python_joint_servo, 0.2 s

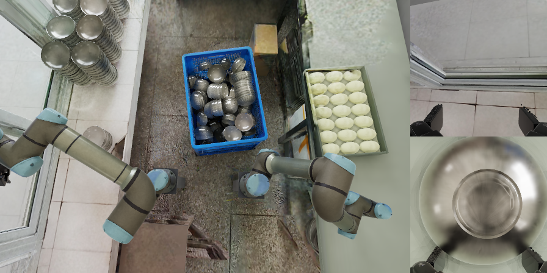R joints -23 -63 109 -137 -91 -24, -98 -846 -124, 0 0 -100, 100 3 0, 87. L joints 149 -100 75 -79 -61 -208, -2 781 434, -30 44 -85, 95 9 -29, 87. Camera -26 -24 1314, 22 4 -97, 5 -100 -3
right.servo_j([-0.397, -1.094, 1.902, -2.387, -1.581, -0.414])
right.gripper.move(0.087)
left.servo_j([2.601, -1.750, 1.301, -1.374, -1.059, -3.631])
left.gripper.move(0.087)

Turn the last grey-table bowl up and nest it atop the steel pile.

right.servo_j([-0.408, -1.124, 1.947, -2.406, -1.581, -0.425])
